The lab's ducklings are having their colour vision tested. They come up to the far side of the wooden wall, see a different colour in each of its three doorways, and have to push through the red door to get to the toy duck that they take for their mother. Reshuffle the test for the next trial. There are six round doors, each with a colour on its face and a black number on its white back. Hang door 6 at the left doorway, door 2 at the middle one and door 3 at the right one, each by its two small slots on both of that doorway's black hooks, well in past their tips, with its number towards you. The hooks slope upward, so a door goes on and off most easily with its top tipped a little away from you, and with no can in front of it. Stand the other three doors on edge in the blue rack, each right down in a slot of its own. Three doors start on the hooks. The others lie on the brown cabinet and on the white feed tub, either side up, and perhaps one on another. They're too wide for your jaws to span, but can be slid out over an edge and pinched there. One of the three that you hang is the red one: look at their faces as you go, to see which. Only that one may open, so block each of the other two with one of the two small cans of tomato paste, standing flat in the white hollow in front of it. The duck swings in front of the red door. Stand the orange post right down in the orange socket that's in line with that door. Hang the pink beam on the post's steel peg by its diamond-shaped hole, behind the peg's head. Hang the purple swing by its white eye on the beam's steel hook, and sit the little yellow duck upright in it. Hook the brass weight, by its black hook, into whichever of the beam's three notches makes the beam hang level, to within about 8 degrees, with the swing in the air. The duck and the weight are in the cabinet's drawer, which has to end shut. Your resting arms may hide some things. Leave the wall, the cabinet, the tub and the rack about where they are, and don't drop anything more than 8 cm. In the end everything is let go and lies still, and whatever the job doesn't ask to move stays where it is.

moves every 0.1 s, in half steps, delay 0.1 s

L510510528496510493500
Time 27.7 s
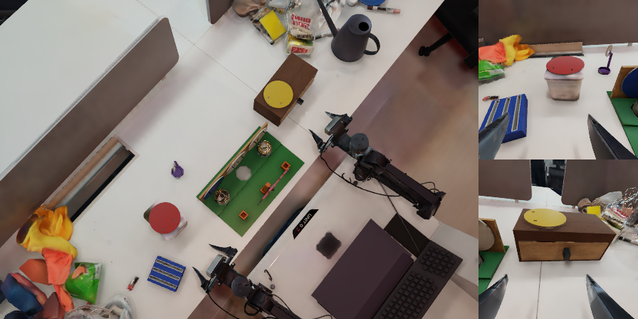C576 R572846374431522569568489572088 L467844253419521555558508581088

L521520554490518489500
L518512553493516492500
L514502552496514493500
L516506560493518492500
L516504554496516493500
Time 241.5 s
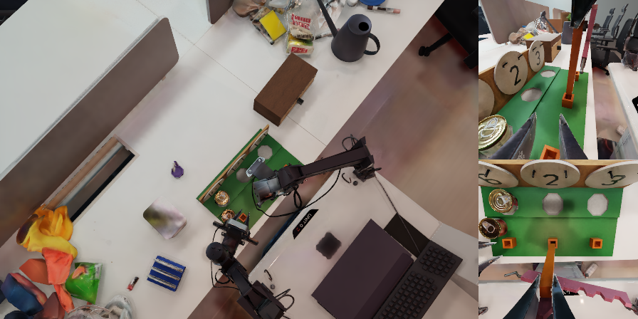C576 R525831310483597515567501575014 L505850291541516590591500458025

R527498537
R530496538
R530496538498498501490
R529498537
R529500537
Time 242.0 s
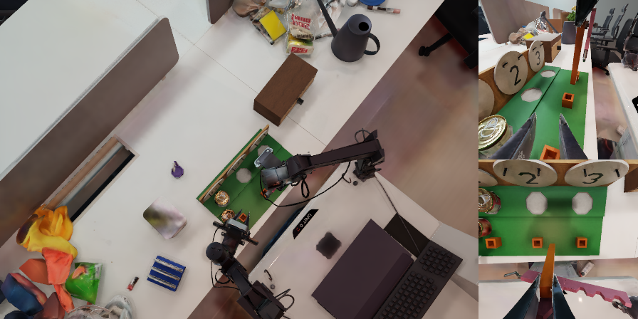C576 R532831319484598514567500574014 L505850291541516590591500458025

R530500538
R529498537
R516498522
R513498519
R516500522
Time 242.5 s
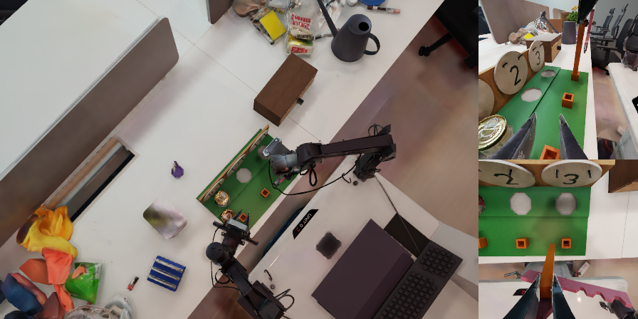C576 R539831326484598514567500574014 L505850291541516590591500458025

R519500525
R511500515
R508500510
R506500511
R508498512
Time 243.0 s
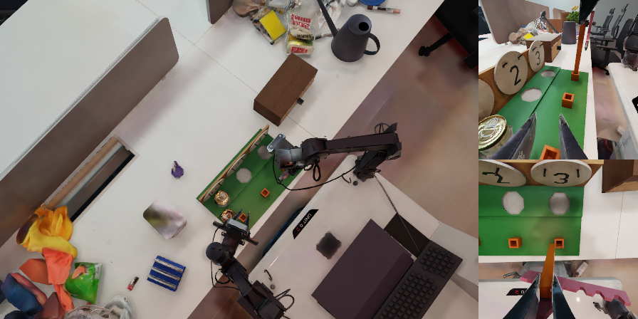C576 R543831331484598514567501575014 L505850291541516590591500458025

R508498512
R508500512
R508500512
R505500509
R501498504
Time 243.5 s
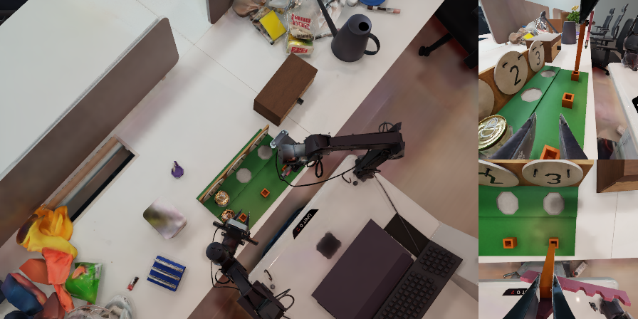C576 R545831333484598514567501575014 L505850291541516590591500458025

hold
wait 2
R498506501500502500490
R497512503499504498490
R497512503
R497508503
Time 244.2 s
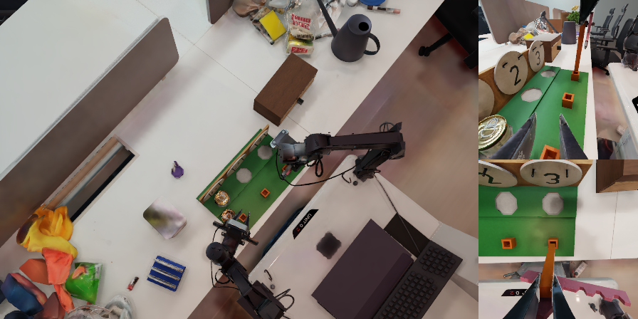C576 R545832334484598513567501574014 L505850291541516590591500458025

R498504501
R498510501
R498516501
R498518501
R498516501
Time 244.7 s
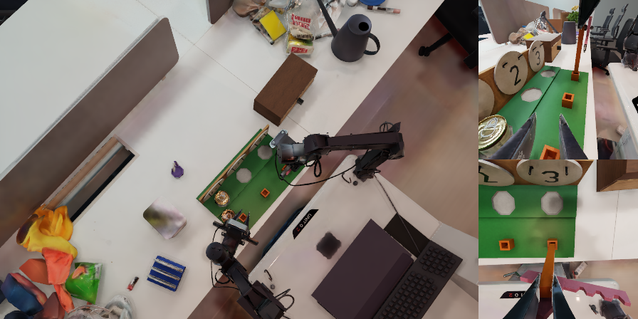C576 R545834334485598514567500574014 L505850291541516590591500458025

R498510501
R500510500
R500512500
R498510501
R498510501
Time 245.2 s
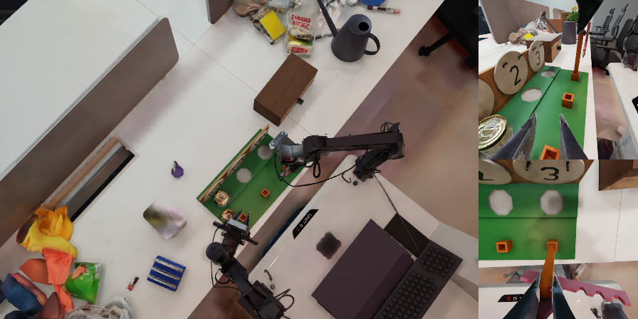C576 R544837334485598514567500574014 L505850291541516590591500458025

R500514500
R500512500
R500510500
R500512500
R498512501
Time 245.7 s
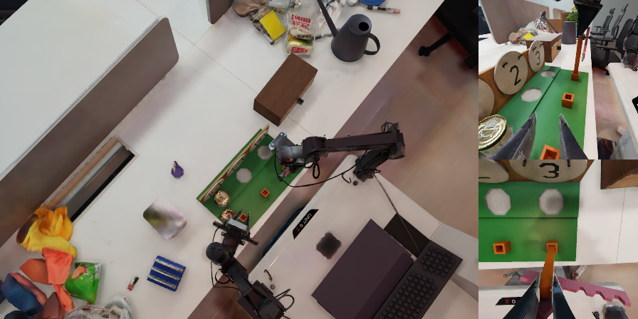C576 R544840334485598514567500574014 L505850291541516590591500458025

R498506501
hold
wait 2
R500502500499500503518
R500502500501500502518
R500502500500500500514
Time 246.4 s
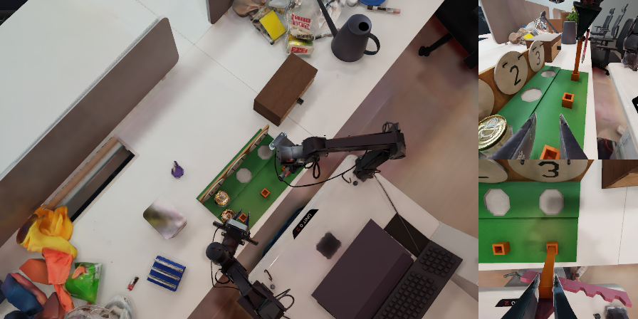C576 R544840334484598513568501574022 L505850291541516590591500458025

hold
hold
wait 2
R505478496 L498502501490486497500
R508458493 L496504499483470493500
R512452511503500501500 L489508499478460491500
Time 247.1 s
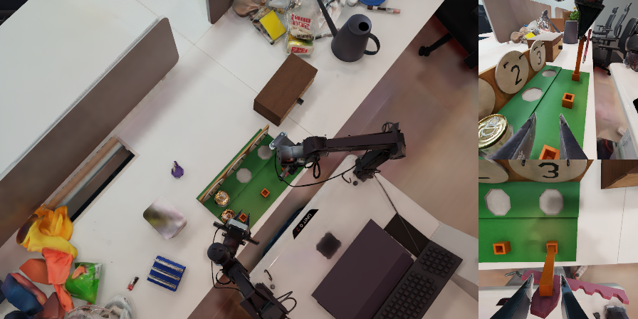C576 R544838334484598513567501574031 L505850291537518591593499462025

R515458531504500501500 L485510501478456491500
R515478550507500502500 L485508499478456491509
R514496559508498504500 L484510495477454489509
R512510559508496504500 L483512493477454489513
R509516558508496506500 L483514493477454489509
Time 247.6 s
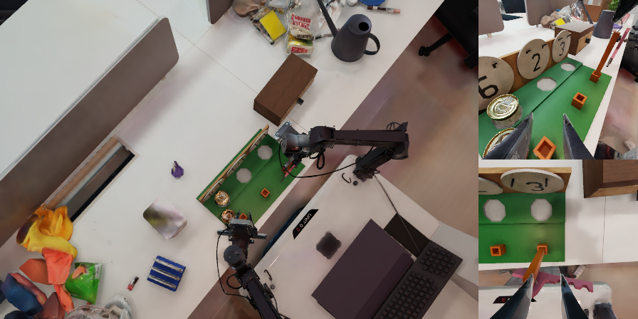C576 R548833342483597516568500573031 L504850290509530595599491493035

R509518556506496506500 L482514491480454490510
R510520556506496506500 L480508492480452492507
R507520552507494508500 L478508493481452494507
R509522550505494509500 L476508491483452493505
R507522552505494509500 L477510489483452493507
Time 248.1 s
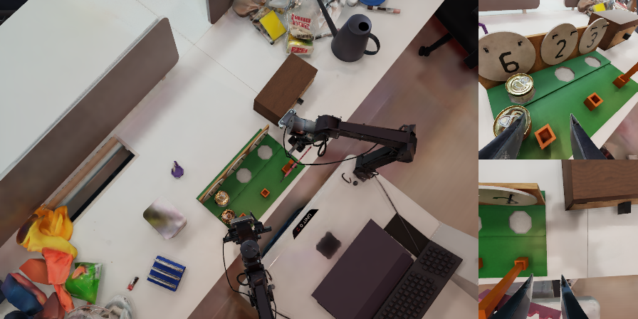C576 R552838356480596520567499574031 L503852289482545587595487527049

R507522552505494509500 L480508490483450493505
R507522551505494509505 L480508490485450494510
R507522551505492509505 L477508489486450496508
R507522552505492509500 L477510489486452496511
R507522552507494508500 L479510488486452496508
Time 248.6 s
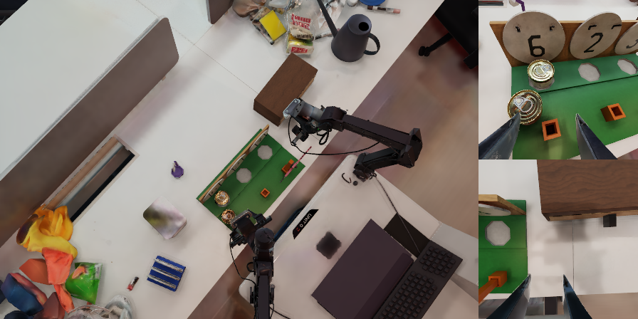C576 R555845368475594522566500575035 L500855288457557570580489558063

R507522552508494510500 L480512486486452496510
R505522553508492510500 L480512486486452496507
R506520555508492510500 L480514486486452496500
R505520553508492510500 L480516486486452496500
R507522552506492511500 L482516485487452498500
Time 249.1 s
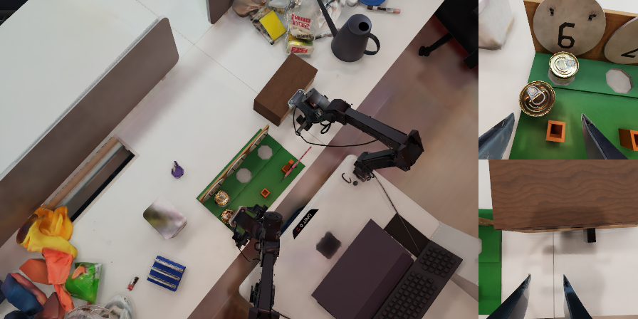C576 R560851382470592526564499576035 L497859288440568542552494585075

R508520554506492513500 L482516485487452498500
R499510534505494509500 L485508486492468503500
R498508530507494508500 L487498487496484506500
R500510532505494509500 L489492491498494507500
R503512535505494509500 L489490493498498507500
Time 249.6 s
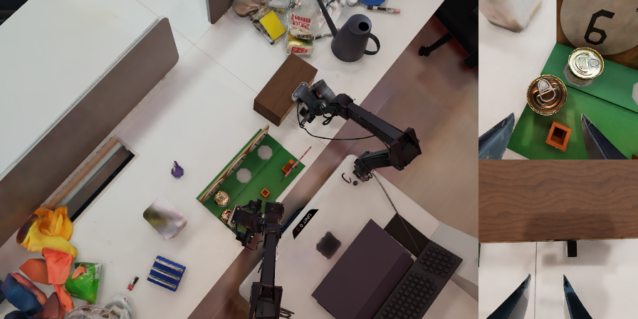C576 R562855390465589528563500578035 L497862287436572525535498594075

R499504522504494507500 L489492493498498507500
R496502518504494505500 L489492493498498507500
R498504518504496505500 L492494496498498507500
R498504520504496505500 L495496498
R498502518504496507500 L497496499
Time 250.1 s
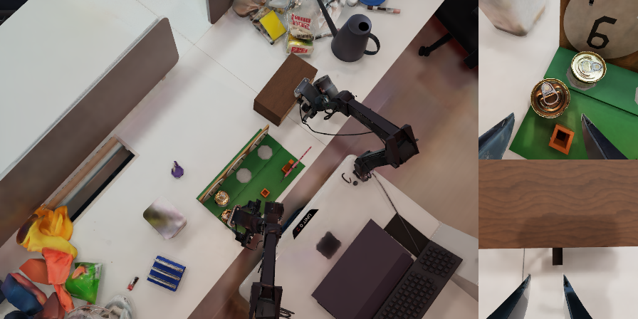C576 R563857395462588529561500579035 L495861286434571524534499594075

R497502516502496506500
R497502516502496506500
R497502516502496506500
R496498512504498505500
R494496506504498505500
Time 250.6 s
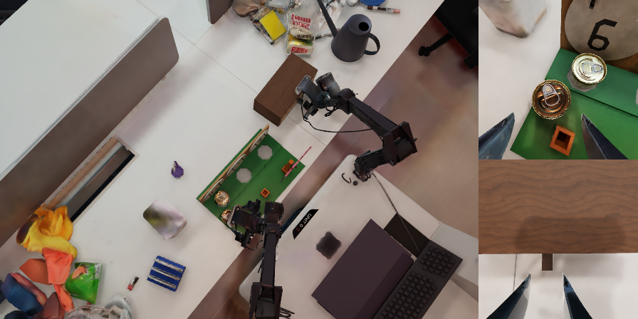C576 R564859399460587529560501580035 L495861286433570524533500594075

R494496502
R494496502
R494496502
R494494502
R496496501
